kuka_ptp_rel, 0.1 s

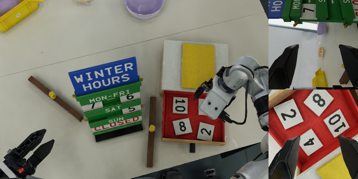R joints -66 -78 61 27 24 -44 89, 257 -232 101, -13 36 -92, 78 61 13, 54. L joints 13 74 18 -3 2 -57 -15, 249 176 196, 56 -82 -13, -22 0 -98, 58. Camera 77 9 939, 30 -8 -95, -24 -97 0

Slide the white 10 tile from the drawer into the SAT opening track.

R: PTP_REL {A1 -4.36, A2 0.16, A3 5.34, A4 -2.00, A5 -2.57, A6 -0.35, A7 -3.40}
R: GRIP(54.8)
